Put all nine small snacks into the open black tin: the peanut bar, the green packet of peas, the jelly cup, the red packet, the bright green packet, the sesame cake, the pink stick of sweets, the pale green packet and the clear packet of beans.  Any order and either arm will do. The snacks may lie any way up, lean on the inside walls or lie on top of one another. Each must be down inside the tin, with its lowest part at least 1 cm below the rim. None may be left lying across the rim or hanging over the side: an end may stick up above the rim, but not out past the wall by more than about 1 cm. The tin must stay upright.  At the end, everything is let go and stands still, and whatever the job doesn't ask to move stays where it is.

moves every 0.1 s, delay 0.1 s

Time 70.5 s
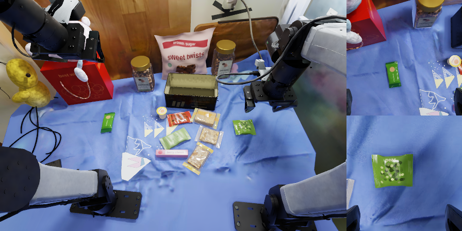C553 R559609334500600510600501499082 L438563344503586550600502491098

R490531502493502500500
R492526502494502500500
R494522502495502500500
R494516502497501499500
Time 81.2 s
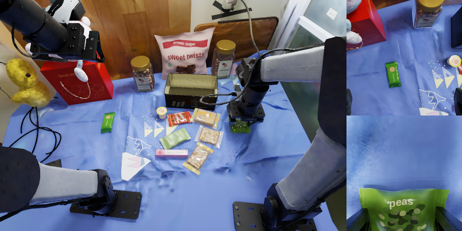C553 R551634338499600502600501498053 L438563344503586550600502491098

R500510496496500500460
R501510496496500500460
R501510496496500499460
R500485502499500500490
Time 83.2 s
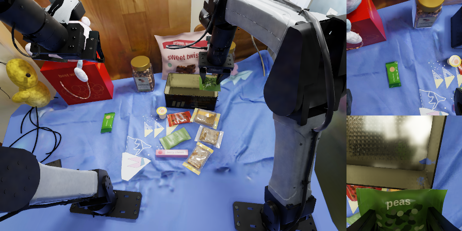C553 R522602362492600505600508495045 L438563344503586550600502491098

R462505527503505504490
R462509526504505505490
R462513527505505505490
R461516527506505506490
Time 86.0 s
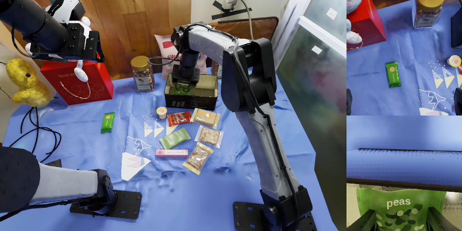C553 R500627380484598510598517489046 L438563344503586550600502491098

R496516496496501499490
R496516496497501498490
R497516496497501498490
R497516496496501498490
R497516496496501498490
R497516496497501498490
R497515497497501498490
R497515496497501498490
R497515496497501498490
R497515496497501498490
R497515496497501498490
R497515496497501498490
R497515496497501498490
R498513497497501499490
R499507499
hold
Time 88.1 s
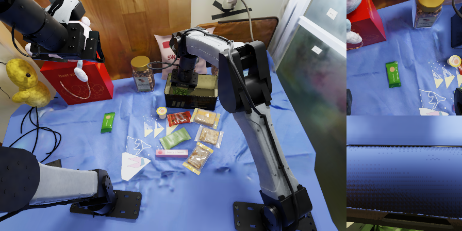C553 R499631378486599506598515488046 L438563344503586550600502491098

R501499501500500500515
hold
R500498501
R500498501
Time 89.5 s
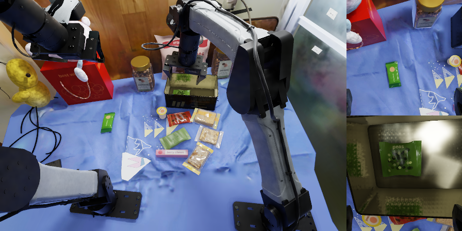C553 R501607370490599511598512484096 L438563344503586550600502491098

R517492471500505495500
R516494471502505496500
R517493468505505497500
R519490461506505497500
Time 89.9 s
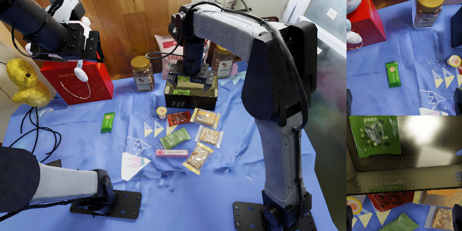C553 R507608358497600507597504478096 L438563344503586550600502491098

R515486472507504499500
R515490474507505498500
R516498471506505498500
R519502463505505497500
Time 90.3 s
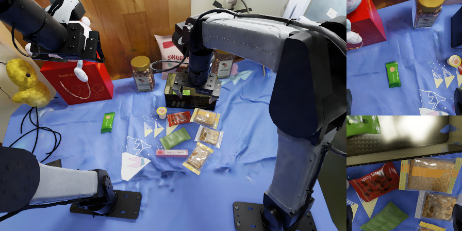C553 R512609348499600510597503474096 L438563344503586550600502491098

R514496475505504498500
R514497476506505498500
R515502474507505498500
R519507465506505497500
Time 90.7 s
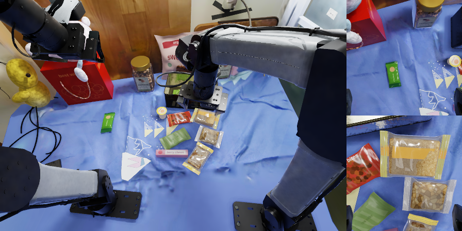C553 R516613337502599511596501471096 L438563344503586550600502491098

R514500478506504498500
R512505485506505498500
R511511490506505498500
R512514487504504497500
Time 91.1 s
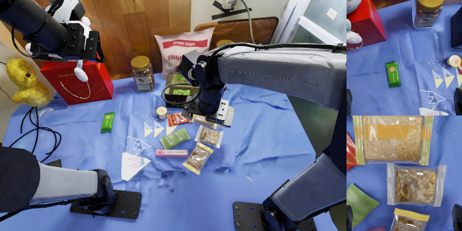C553 R519618330505599514594500467096 L438563344503586550600502491098

R511510490505503498500
R508503495505502499500
R507501498505502499500
R505501502505501499500
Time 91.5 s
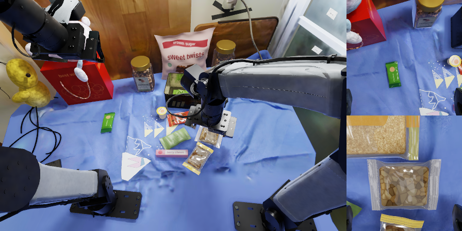C553 R522624326508599514593498464096 L438563344503586550600502491098

R504502502504501499500
R504502502504500499500
R504503502503500499500
R505505502
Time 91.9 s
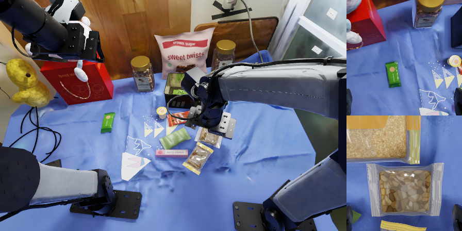C553 R522625327507598516593499464096 L438563344503586550600502491098

R505505502
R506504501
R506502500
R506501500
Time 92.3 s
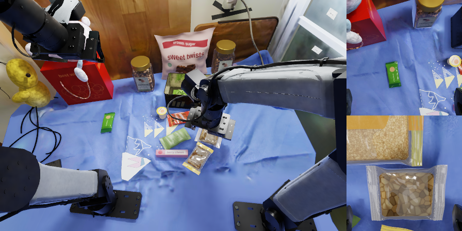C553 R522627327507598517593500464096 L438563344503586550600502491098

R506500501
R506500501
R505500501
R505500501
R505500501
R505500501
R505500501
R505500501
R506499501
R505499501
R503499501
R502498500
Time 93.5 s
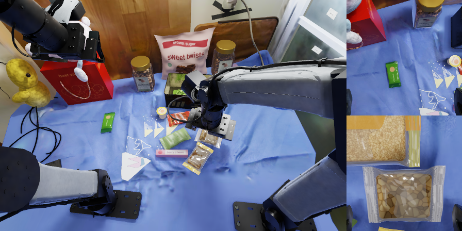C553 R522627327508598517593499464096 L438563344503586550600502491098

R502498500
R502498500
R502498501
R502498501
R501498501
R501498500
R501498500
hold
R501498500
R501498500
R501506501
R500513502
R501517502
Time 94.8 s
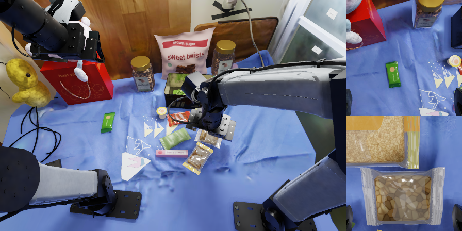C553 R523628327508598518593499464096 L438563344503586550600502491098

R503519501
R504518500
R504515500
R503511500
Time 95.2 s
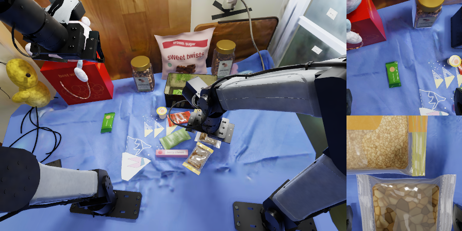C553 R523633328507598519593500464096 L438563344503586550600502491098

R503509500
R503507500498501499460
R503506500498501500460
R502505500499501500460
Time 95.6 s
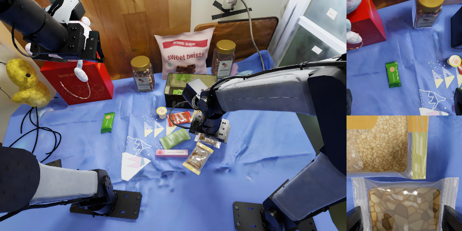C553 R523634328507598519593500464075 L438563344503586550600502491098

R502505499498500500460
R502505499498500499460
R502505499498500499460
R498481504501500501490
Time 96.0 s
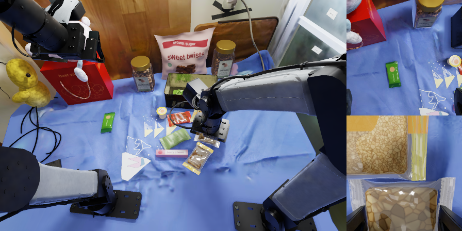C553 R523635328507598520593500464068 L438563344503586550600502491098

R496457510503500502490
R495443522502498499490
R491437536503496499490
R493443547502494497490
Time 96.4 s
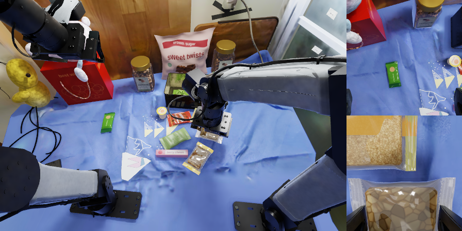C553 R523624329510598517594497465068 L438563344503586550600502491098

R496452551500493495490
R496458556500492495490
R496458559500491495490
R496466556501492496490
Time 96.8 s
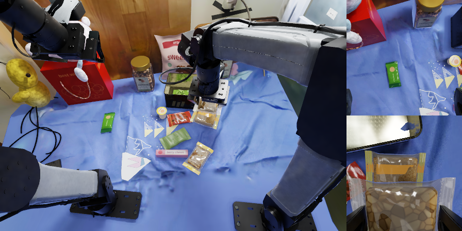C553 R521607345514598516595492470068 L438563344503586550600502491098

R497476552501492496490
R498483547500493496490
R499490533500495497490
R499500533502495498490
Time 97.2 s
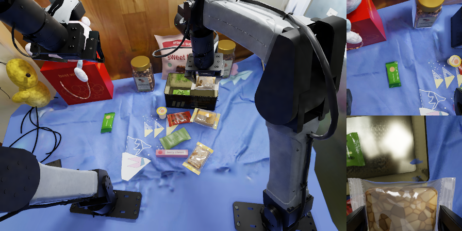C553 R520599361516597517597488477068 L438563344503586550600502491098

R499507536503495498490
R499511542503495498490
R501525530498495496490
R503535518495496495490
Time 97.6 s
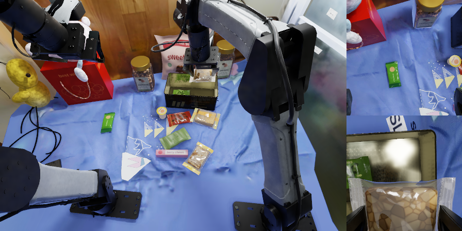C553 R519602371517596520597486481068 L438563344503586550600502491098

R503541510493496494490
R502534508495497496490
R502536505496498496490
R502537503498499497490
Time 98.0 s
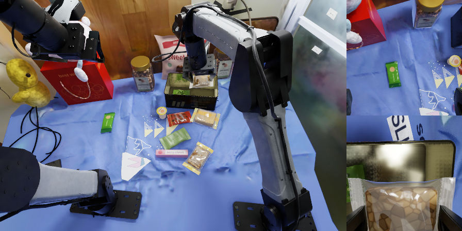C553 R519612375521596517597481486068 L438563344503586550600502491098

R503537501498500497490
R503533499498500497490
R502524500
R501521500
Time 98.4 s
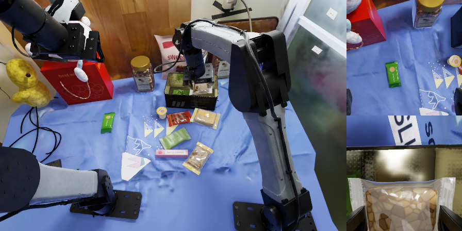C553 R519622376523596517597480486068 L438563344503586550600502491098

R501518500
R501517500
R501517499
R501518500
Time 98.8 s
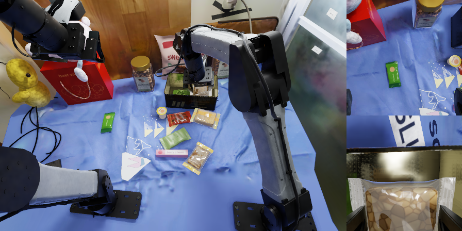C553 R519625376523596518597479486068 L438563344503586550600502491098

R501519499
R501519499498500498490
R501516499497500498490
R501513499497500498490
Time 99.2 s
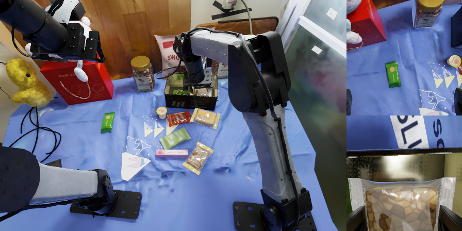C553 R519627376523596518597479486068 L438563344503586550600502491098

R501511499
R501509500
R501508500
R501508500
R500508500
R500508500
R500508500
R501508500
R501508500
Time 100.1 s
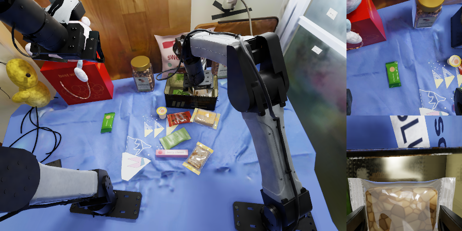C553 R520629376524596517597478486068 L438563344503586550600502491098

R500506500
R500504500
R500503500
R500504500
R500504501
R500504500
R500504501
R500504500
R500503501
R500503501
R500503500
R500503501
R500504500
R500503501
R500504500500500499514
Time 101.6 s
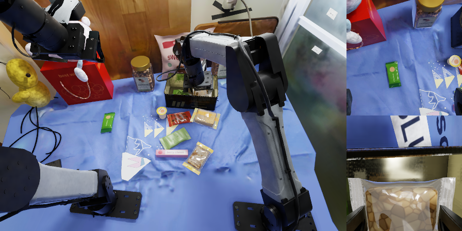C553 R520630376524596516597478486068 L438563344503586550600502491098

R500504501500500499512
R500504500499500500510
R500504500
R500504500
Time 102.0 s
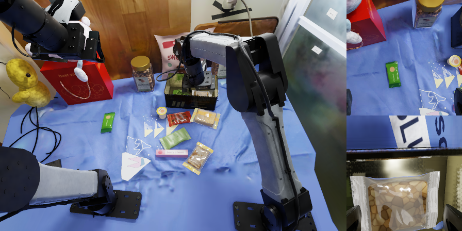C553 R520630376525595517596478486079 L438563344503586550600502491098

R499504500
R498479503503500502500
R496454505507500503500
R496433505508501504500
R495415506511502506500
R495430507512502506500
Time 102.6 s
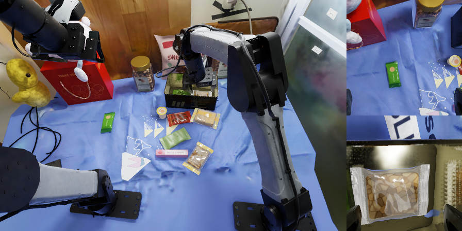C553 R520622375525596515596477487079 L438563344503586550600502491098

R496446494511503506500
R498461477506505504500
R499470470503506503500
R495476465506506504518
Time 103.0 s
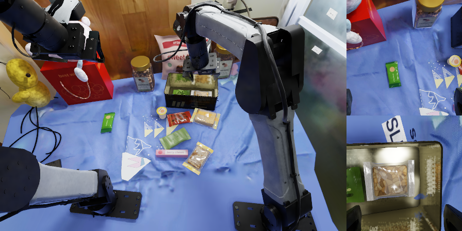C553 R520608373522595522597481483079 L438563344503586550600502491098

R495482460508507505518
R496484462508507505509
R497490463508508506500
R498498463508509506500
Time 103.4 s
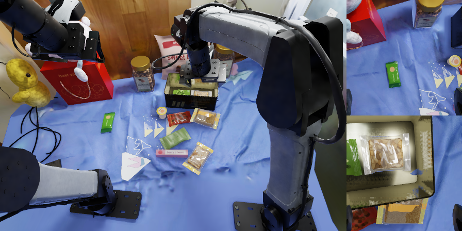C553 R520605361521595524597484480097 L438563344503586550600502491098

R498504461507509505500
R498513465507509505500
R498519471508509506500
R500523474507509505500
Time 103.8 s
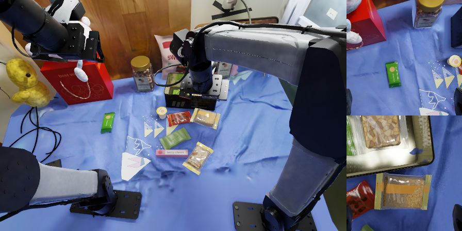C553 R519609348518594530596490473097 L438563344503586550600502491098

R502524484505508504500
R503521493505507504500
R504518499504506504500
R504514499503505503500
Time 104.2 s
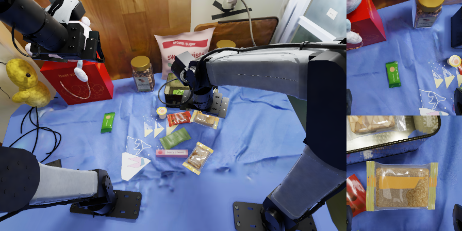C553 R520620344517593533594494467097 L438563344503586550600502491098

R503510500503504503500
R502505500503504502500
R502504501502503502500
R502503504502503502500
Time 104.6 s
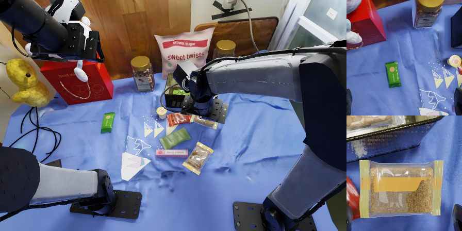C553 R520624343516592535594496466097 L438563344503586550600502491098

R502505504502503501500
R504507504
R504509503
R505511503
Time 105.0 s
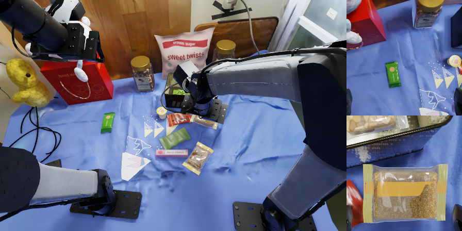C553 R520625345515592537594499466097 L438563344503586550600502491098

R504510502
R504507501
R503505500
R503504500
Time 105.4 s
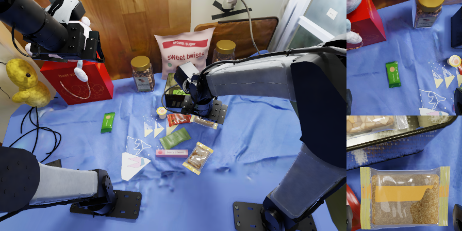C553 R520627345515592537594499465097 L438563344503586550600502491098

R503504500
R503504500
R503504500
R503503500
R502502500
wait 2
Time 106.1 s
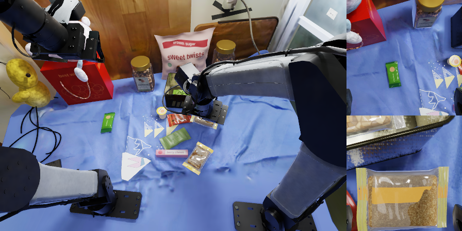C553 R521627345516592536593498464097 L438563344503586550600502491098

hold
R501508502500500501500
R500516504
R502520503
R501519502
R501514502
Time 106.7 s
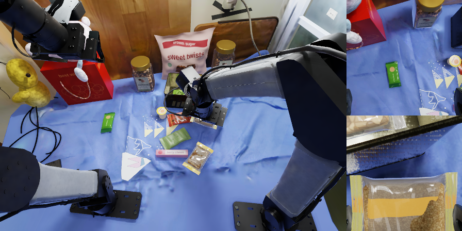C553 R521632347516591537593499463097 L438563344503586550600502491098

R500510502
R499506500
R499505499498497500500
R499505498498497500460
